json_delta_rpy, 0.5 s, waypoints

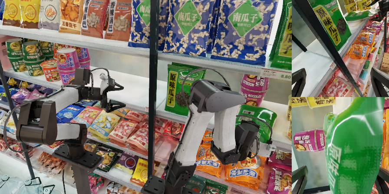R 341 -410 26, 98 -13 -17, -16 3 -99, 98. L 222 122 131, 64 -73 -22, -75 -54 -38, 97. Camera -536 -372 605, 79 39 -47, 44 -90 0

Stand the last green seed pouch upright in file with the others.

{"right": {"position": {"x": 11.8, "y": -1.3, "z": -4.0}, "rotation": {"roll": -0.1, "pitch": -3.8, "yaw": -0.4}}, "left": {"position": {"x": 0.0, "y": 0.0, "z": 0.1}, "rotation": {"roll": 0.1, "pitch": -0.1, "yaw": 0.0}, "grip": 1.00}}
